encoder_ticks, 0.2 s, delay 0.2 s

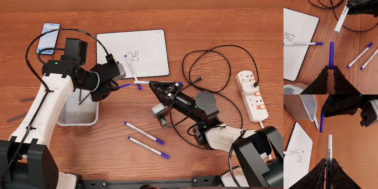R joints 24 90 20 66 -31 -89, 315 -19 176, 59 80 -5, 7 1 100, 8. L joints -8 91 70 -53 36 59, 316 103 167, 13 -61 -78, -96 -29 6, 7. Camera 7 24 905, 35 -1 -93, -3 -100 0
2326,3073,2277,2797,1700,1038,8,1953,3087,2848,1440,2454,2719,7

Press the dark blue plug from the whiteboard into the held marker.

2326,3073,2277,2797,1698,1038,2,1955,3049,2844,1452,2464,2709,1
